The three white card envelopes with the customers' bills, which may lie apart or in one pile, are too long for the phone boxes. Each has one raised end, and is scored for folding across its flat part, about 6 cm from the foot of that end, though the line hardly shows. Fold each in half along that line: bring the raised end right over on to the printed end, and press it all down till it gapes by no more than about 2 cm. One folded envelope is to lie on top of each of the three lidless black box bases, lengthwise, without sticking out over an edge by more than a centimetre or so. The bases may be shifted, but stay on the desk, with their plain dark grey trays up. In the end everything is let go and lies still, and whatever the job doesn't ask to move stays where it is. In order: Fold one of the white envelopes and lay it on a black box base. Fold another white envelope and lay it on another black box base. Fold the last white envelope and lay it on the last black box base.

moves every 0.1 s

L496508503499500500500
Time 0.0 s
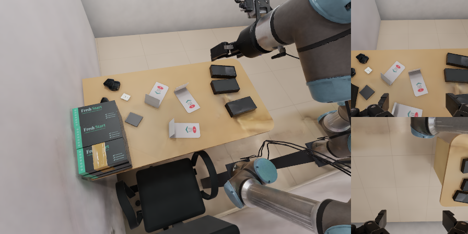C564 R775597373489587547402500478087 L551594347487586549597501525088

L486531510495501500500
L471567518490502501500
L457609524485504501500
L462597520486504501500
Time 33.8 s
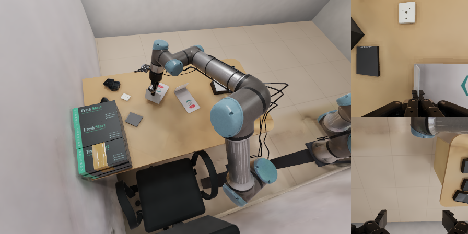C564 R775597373489587547402500478087 L493714389490596473537529588003

L514418535503500500498
L516420540508500498498
L513439532507500498498
L514440535511500496498
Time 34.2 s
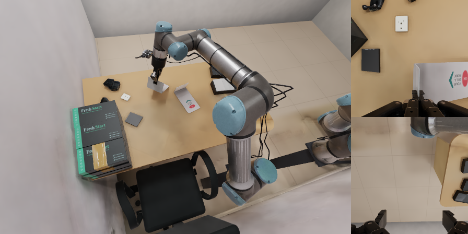C564 R775597373489587547402500478087 L497697397491597477538525589003

L514437532514500495498
L514429532518500493498
L513421530519500493498
L511416528519500493498
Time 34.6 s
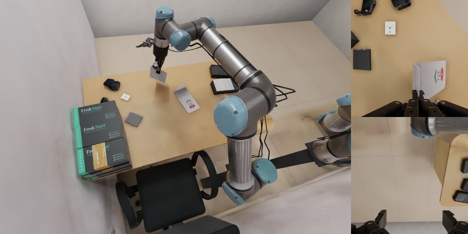C564 R775597373489587547402500478087 L500681405496599490539511592003

L508433520514500495498
L505453513509500497498
L503471506505500498498
L501484502503500499498
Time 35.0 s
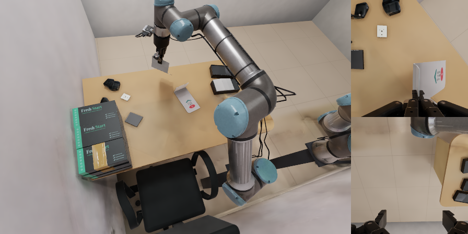C564 R775597373489587547402500478087 L502669409500600499539501592003

L500492500
L499496499
L499497499
L499498499
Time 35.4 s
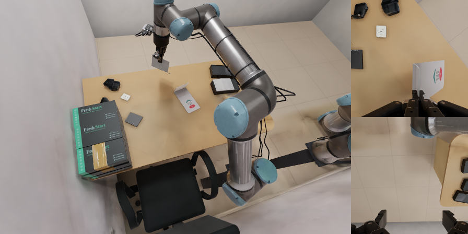C564 R775597373489587547402500478087 L502667409501600500539500592003

hold
hold
hold
hold
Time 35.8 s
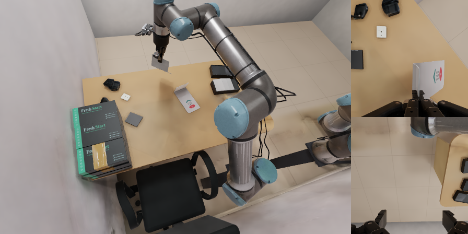C564 R775597373489587547402500478087 L502667409500600500539500592003

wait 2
L507501507499502501498
L527502525497508502498
L558503550495517504498
L596504578491528507498
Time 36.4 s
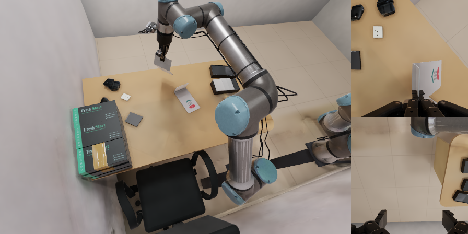C564 R775597373489587547402500478087 L508667414498600498544502590003

L585504568492525506498
L615506583490533508498
L590505562493525507498
L623504575491533509498
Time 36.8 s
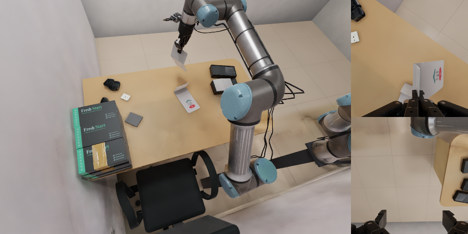C564 R775597373489587547402500478087 L532667432491599492564512576003

L597504556493526507498
L634503567491535510498
L606502550493527508498
L641501557492535511498
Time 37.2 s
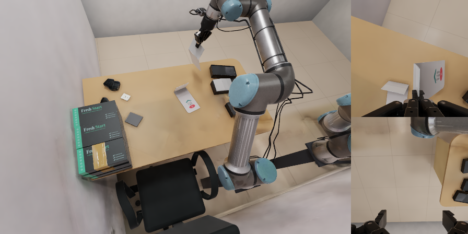C564 R775597373489587547402500478087 L560668446481598490580521557003

L610501542494527509498
L640500544493534511498
L608501532495526509498
L632499531494531511498
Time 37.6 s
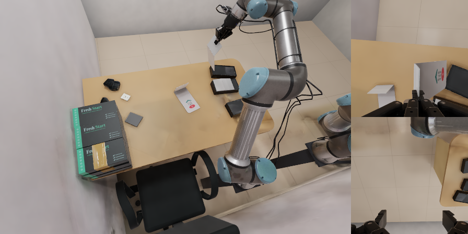C564 R775597373489587547402500478087 L590667456470595492589531534003

L600500522496524508498
L615499520495527509498
L613499515496526509498
L599499511496523508498
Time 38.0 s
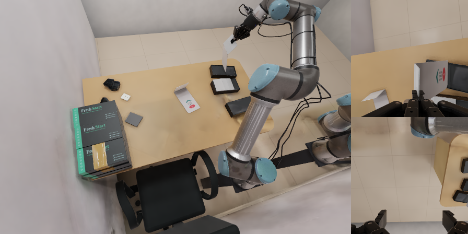C564 R775597373489587547402500478087 L617666460462592496591538513003

L572500507497516506498
L545500504498510504498
L524501502499505502498
L512502501
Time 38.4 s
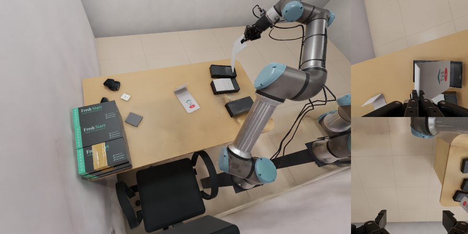C564 R775597373489587547402500478087 L630666461458591499591542503003

L506502501
L504503501
L502503501
L501502500
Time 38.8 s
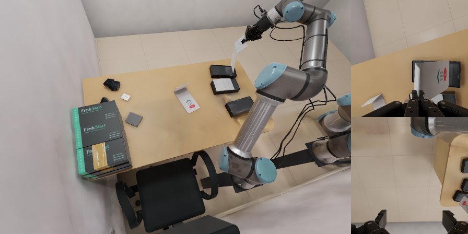C564 R775597373489587547402500478087 L632666461458591499591542502003

hold
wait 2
L499506499
L499512499
L498517499
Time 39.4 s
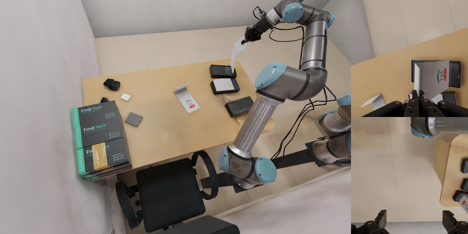C564 R775597373489587547402500478087 L632669461458591498591542502003

L498518499
L504515499
L509512500
L515510500
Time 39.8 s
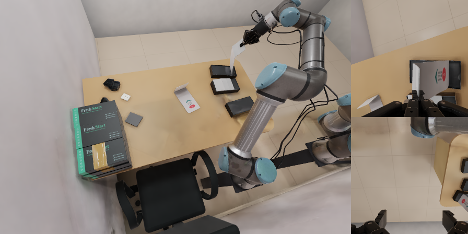C564 R775597373489587547402500478087 L632673461458591498591542502003

L519508501
L519507501
L519509501
L519512501
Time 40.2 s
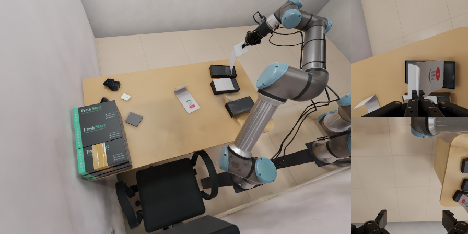C564 R775597373489587547402500478087 L637675461458591499591542502003

L520513501500500499498
L520514501
L520514501
L519515501500500498498
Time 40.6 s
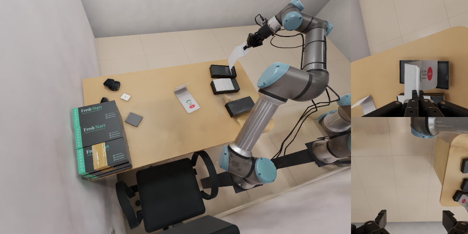C564 R775597373489587547402500478087 L641678461458591499591542502003

L517517501501500497498
L516519501501500496498
L515520501501500496498
L513517501500500496498
